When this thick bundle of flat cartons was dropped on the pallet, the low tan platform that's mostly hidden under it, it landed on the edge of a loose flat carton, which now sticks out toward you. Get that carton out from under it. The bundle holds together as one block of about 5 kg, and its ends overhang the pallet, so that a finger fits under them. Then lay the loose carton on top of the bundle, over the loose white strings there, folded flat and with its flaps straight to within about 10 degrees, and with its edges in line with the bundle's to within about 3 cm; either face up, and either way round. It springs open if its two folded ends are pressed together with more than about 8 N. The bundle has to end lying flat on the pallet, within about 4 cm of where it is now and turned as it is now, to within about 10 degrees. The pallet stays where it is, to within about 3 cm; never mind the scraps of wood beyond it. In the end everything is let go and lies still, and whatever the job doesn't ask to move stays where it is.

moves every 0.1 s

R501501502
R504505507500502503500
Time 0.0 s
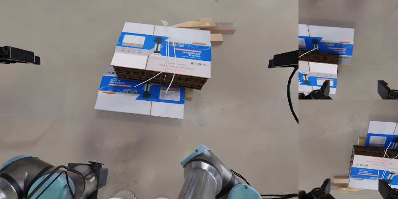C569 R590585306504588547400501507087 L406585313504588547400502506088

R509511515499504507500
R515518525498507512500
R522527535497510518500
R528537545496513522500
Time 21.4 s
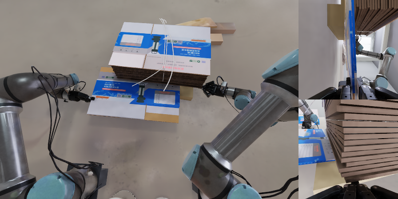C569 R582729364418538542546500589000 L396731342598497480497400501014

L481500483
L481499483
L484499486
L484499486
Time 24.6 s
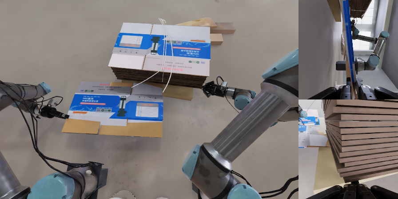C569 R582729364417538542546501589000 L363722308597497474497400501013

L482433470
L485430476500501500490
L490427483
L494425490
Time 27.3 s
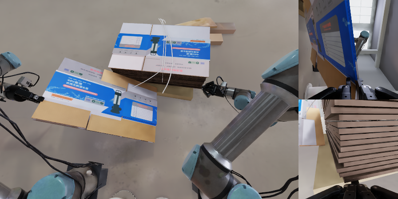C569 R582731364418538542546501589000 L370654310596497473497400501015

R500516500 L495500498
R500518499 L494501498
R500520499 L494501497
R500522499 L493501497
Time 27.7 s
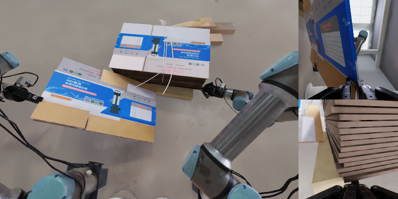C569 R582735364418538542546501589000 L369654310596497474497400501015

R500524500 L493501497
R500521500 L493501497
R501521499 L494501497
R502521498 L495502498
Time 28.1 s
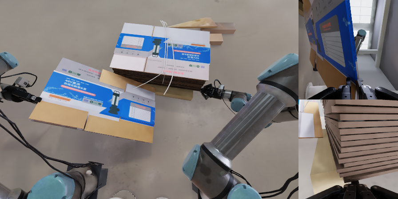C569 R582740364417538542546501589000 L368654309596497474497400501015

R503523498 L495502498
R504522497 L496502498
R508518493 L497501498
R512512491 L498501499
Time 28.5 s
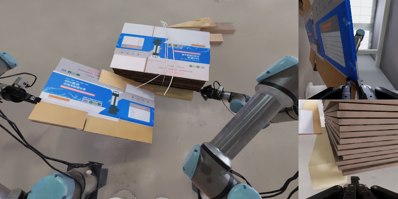C569 R583744364418537543546500589000 L367654309596497474497400501015

R516507488 L498501499
R519504487 L498501499
R519502487 L499501499
R516497485
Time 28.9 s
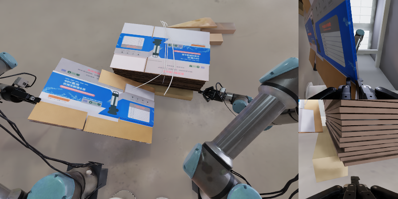C569 R587745361417537542546500589000 L367654309596497474497400501015

R513493484
R511489483
R509487481
R508486481
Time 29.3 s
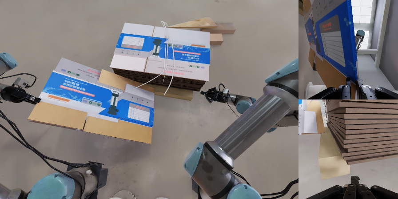C569 R590743358418537543546500589000 L367654309596497473497400501015

R507486480
R507486481
R506486481
R506486481
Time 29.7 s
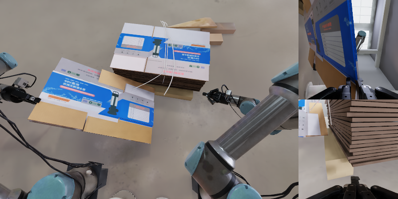C569 R592739354418537543546500589000 L367654309596497473497400502015

R505485480
R505485480
R505485481
R505486482
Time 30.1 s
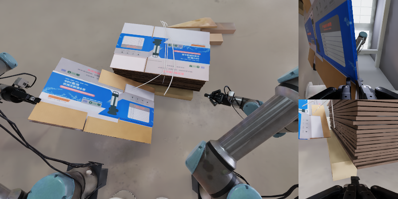C569 R593735350418537543546500589000 L367654309596497473497400502015

R504487483
R504489485
R503490486
R503491487
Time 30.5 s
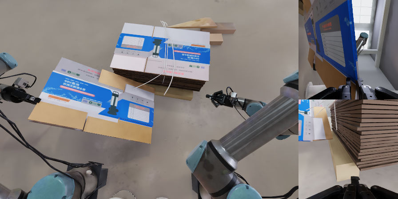C569 R594732346418537543546500589000 L367654308596497473497400502015

R503492488
R502493489
R502494490
R502494491
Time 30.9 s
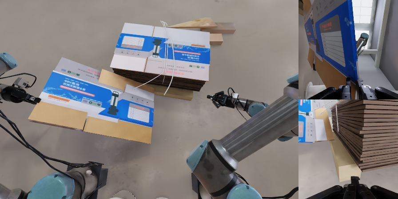C569 R595730344418537543546500589000 L367654309596497473497400502015

R501495491
R501495492
R501496492
R501497493
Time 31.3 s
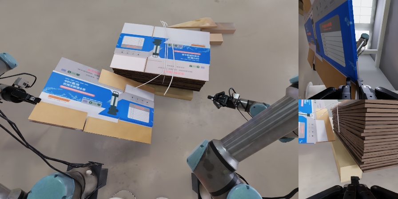C569 R595728343418537543546500589000 L367654309596497473497400501015

R501497493
R501497494
R501498494
R500498494
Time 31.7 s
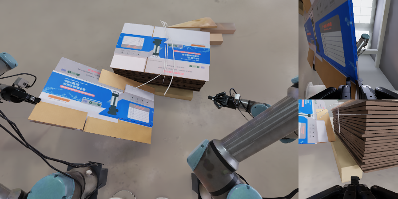C569 R596728342418537543546500589000 L367654309596497473497400501015

R500498494
R500498494
R500498495
R501498495
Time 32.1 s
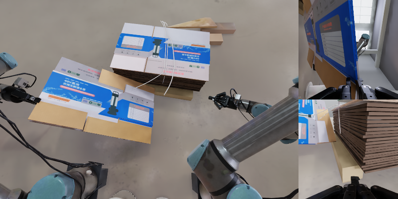C569 R596727341418537543546500589000 L367654309596497473497400501015

R501498495
R501498495
R500498494
R500499495
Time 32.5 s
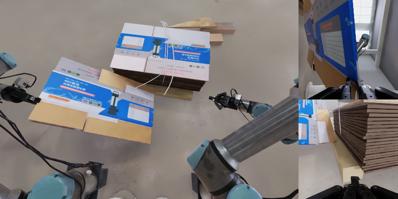C569 R596726341418537543546500589000 L367654309596497473497400501015

R500499495
R500500496
R500500497
R499501497
R499501498
R499501498
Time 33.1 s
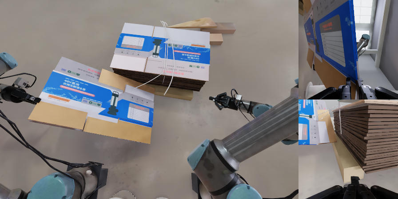C569 R596726340418537542546500589000 L367654309596497473497400501015

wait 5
R497500500499499501500
R486501500495500504500
R471503499490500508500
R452505498483500513500
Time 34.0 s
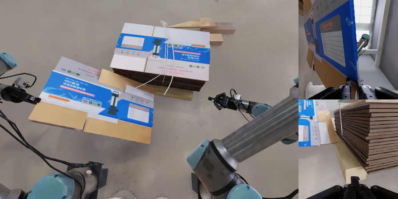C569 R594726339416537541545505589000 L367654309596497473497400501014

R432506494476500518500
R414507490469500522500
R400507484463500525500
R390507478457499527500
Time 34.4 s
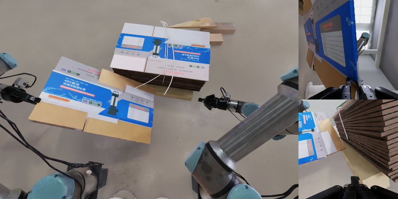C569 R575728337411531533542533584000 L367654309596497473497400501014

R383506471452499527500
R380506464448498527500
R381505457446497525500
R385503452444496523500
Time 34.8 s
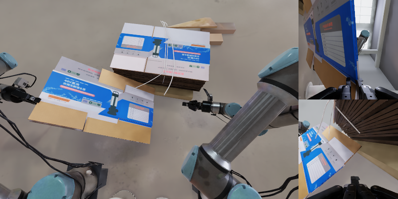C569 R547729330404521521529572563000 L367654309596497473497400501014

R392502448445495520500
R402501447447494518500
R414500448451494515500
R427500453457494512500
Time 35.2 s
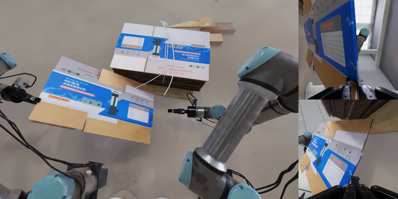C569 R523729318401512509514595526000 L367654309596497473497400501014

R442500460465495509500
R458500469474496506500
R473500480483497504500
R484500488490498502500
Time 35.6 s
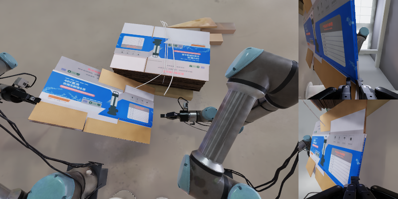C569 R512729310400507503508600503000 L367654309596497473497400501014

R491500493494499501500
R495500496
R497500498
R498501499
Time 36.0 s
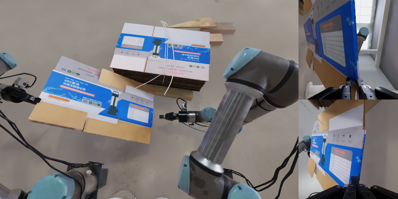C569 R510729309400507502507600500000 L367654309596497473497400501014

hold
hold
hold
hold
hold
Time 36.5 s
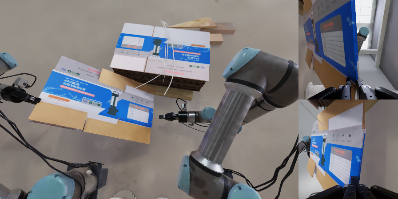C569 R510729308400507502507600499000 L367654309596497473497400501014

R498500501501500500540
R494501501501500500540
R488501501501501500540
R483502501501501500540
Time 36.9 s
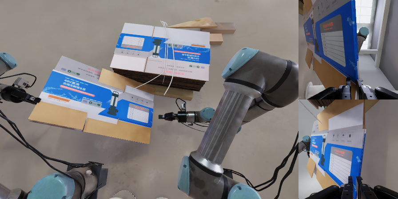C569 R508729309400507502507600500017 L367654309596497473497400501014

R484502500500501500540
R481502500500501500540
R480503500500501500527
R482502500500501500525
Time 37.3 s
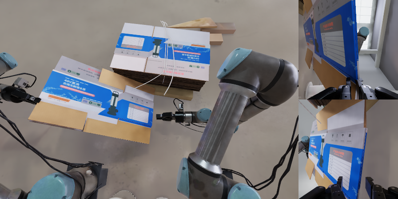C569 R504730309400507503507600500052 L367654309596497473497400501014

R481502500500500500520
R480502500500500500508
R478501500
R477501500 L499501500
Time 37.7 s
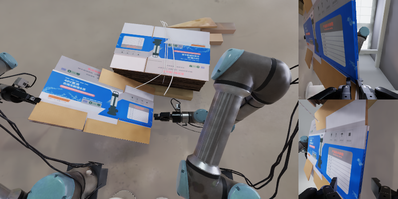C569 R499730309400507503507600500066 L367654309596497473497400501014

R476500500
R475500500
R476500500
R480499500 L497507500
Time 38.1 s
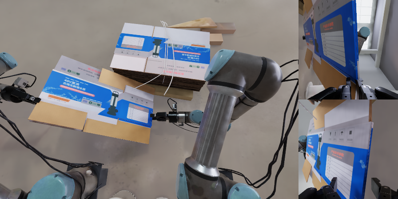C569 R494731309400507503507600500066 L366654309596497473497400501014

R483498500500500501500 L494512500
R487497500 L492516499
R489497500500500502500 L491518499
R493496500 L490520499
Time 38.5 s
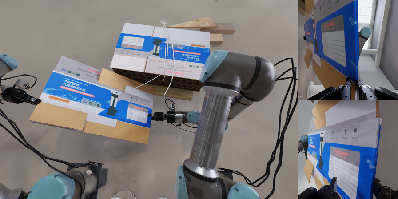C569 R490730309400506503506600500066 L365657308596497473497400501014

R496496500500500502500 L490521499
R498496500 L490522499
R499496501500500502500 L490522499
R500496501 L489523499
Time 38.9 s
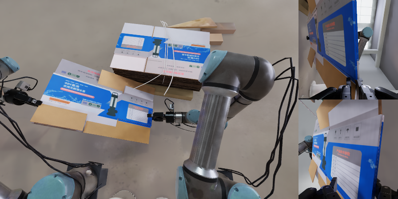C569 R489729309400505503505600499066 L362662308596497473497400501014

R500496502500500502500 L490521499
R500496501 L491521499501500501490
R500496501 L491521499
R500497501 L491522499
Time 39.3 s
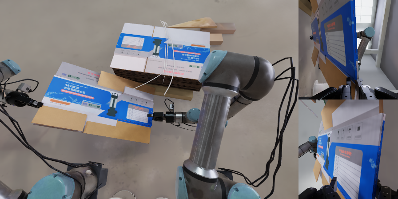C569 R489729309400503503503600499066 L360668308596497473497400501014

R500497501501500501500 L491522499
R500497501 L491523499
R500497501 L492521499
R500498501 L492521499
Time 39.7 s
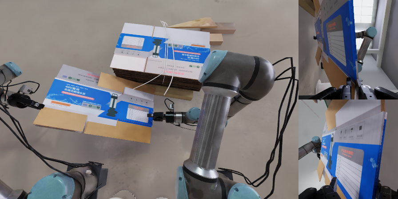C569 R489728309400502503502600500066 L358673308596498473498400501013

R500498501 L492522499
R501499501 L492522499
L492523499
L492523499
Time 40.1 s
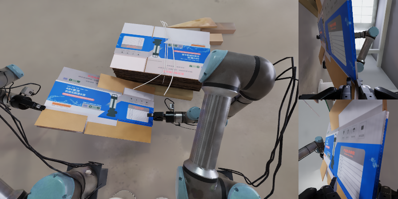C569 R489728309400502503502600500066 L356678307596498473498400500013

L493521499
L493522499500500501490
L493522499
L493523499
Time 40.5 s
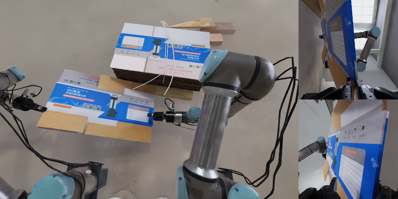C569 R489728309400502503502600500066 L354683307596498473498400500013

L493524499
L493524499
L494522499
L494522499
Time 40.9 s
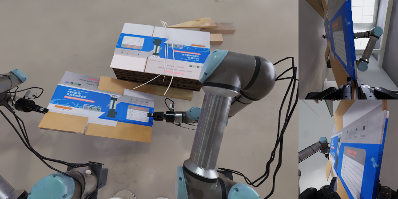C569 R490728309400502503502600500066 L353688307596498473498400500012

L495522499
L495523499
L495524498500500501490
L494524498
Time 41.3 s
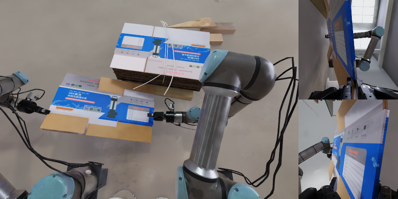C569 R489728309400502503502600500066 L351694307596499473499400500012

L495522498
L495522499
L496522499
L496523499
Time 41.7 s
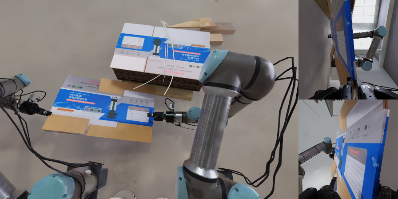C569 R489728309400502503502600500066 L350699306596499473499400500012

L496524498
L496525498
L496523498500500501490
L496523499
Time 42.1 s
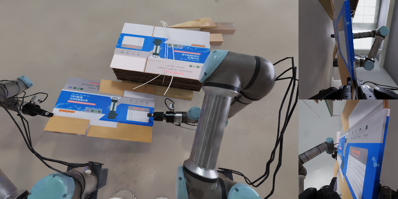C569 R489728309400502504502600500066 L349705306596499473500400500012

L497523499
L497523499
L497524498
L497524498
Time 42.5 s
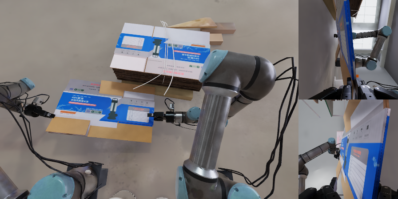C569 R489728309400502503502600500066 L348711305596500473500400500012

L498522498
L498522498
L498521499
L499520499500500501490
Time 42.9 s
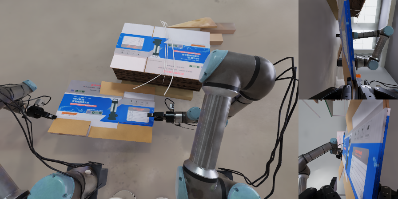C569 R489728309400502503502600500066 L347716305596500473500400500011

L499518499
L499517499
L499515499
L499514499
